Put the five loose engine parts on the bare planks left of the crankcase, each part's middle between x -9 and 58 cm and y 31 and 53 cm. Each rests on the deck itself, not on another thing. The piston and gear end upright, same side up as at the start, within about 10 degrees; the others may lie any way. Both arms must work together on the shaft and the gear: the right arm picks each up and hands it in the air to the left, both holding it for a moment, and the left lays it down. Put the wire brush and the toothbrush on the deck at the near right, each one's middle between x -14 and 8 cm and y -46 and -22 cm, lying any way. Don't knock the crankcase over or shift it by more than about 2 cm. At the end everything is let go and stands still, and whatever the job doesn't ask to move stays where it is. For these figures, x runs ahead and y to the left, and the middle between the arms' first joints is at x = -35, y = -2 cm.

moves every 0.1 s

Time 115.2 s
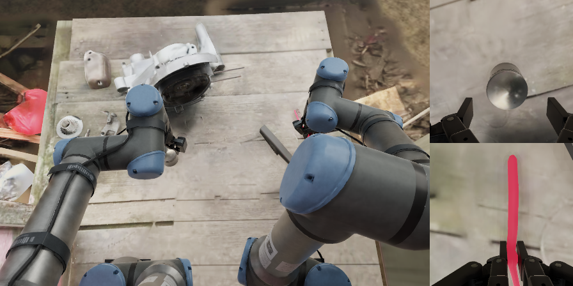C569 R581743349505598480403500477013 L463720327500600500403500524079

R500500500500500500487 L500524499
R500500500500500500487 L500526499
R500497500500500500487 L500525499
R500493500 L500523500
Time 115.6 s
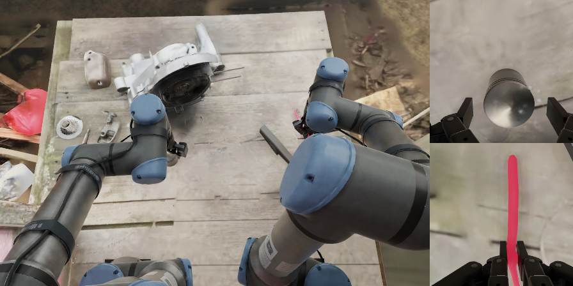C569 R581742349505598480403500477013 L463730327500600500403500524079

R500483500 L500518500
R500474500 L500516500
R501468494500496500490 L500510500
R502467488500492500490 L500508501
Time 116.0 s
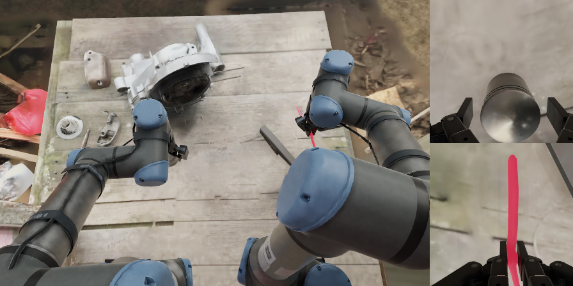C569 R581735348505598480403500476013 L463735327500600500403500524079

R503477477500485500490 L500504501
R503487468500481500490 L500502500
R504507466500479500490
R504518469500481500490
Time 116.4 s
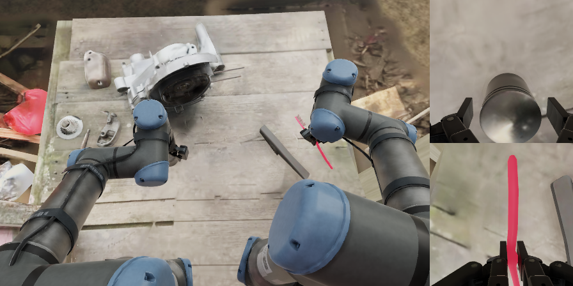C569 R582729338509598481411500455013 L463735327500600500403500524079

R502528480500487500490
R501527489500493500490
R500524497
R500519497
